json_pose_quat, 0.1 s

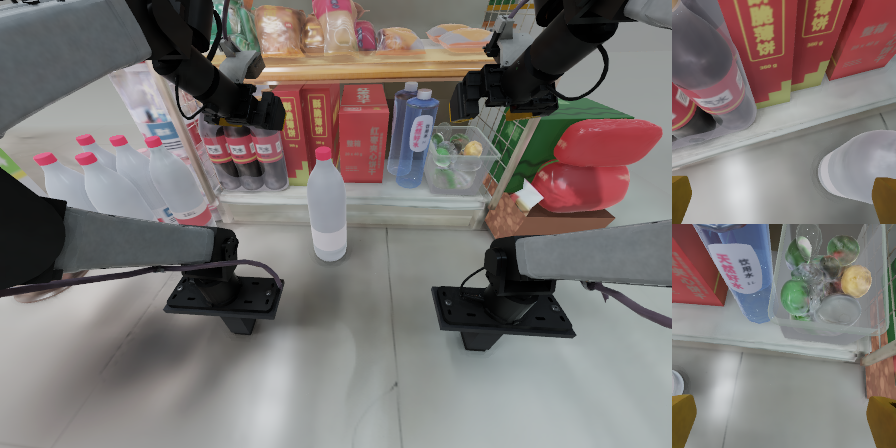R 243 -226 386, 67 7 -74, 10 -99 -1, 88. L 245 208 375, 68 -21 -70, -28 -96 2, 90. Camera -246 1 549, 74 9 -67, 8 -100 -4
{"right": {"position": [0.243, -0.226, 0.386], "rotation": [0.023, -0.930, -0.045, -0.363], "gripper": 0.088}, "left": {"position": [0.245, 0.208, 0.375], "rotation": [0.064, 0.913, -0.125, 0.384], "gripper": 0.090}}

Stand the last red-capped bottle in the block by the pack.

{"right": {"position": [0.247, -0.259, 0.380], "rotation": [-0.005, -0.938, 0.013, -0.348], "gripper": 0.089}, "left": {"position": [0.238, 0.191, 0.360], "rotation": [0.059, 0.916, -0.148, 0.368], "gripper": 0.089}}
